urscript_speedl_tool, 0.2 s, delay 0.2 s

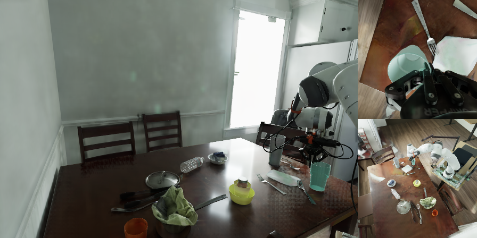R 725 457 972, 2 100 -3, -80 4 60, 6. Camera 580, 1 22 98, 100 -3 0

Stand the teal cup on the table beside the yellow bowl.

speedl(in_tool([-0.001, -0.002, -0.011, 0.00, 0.00, 0.00]), a=5)
rq_move(254)
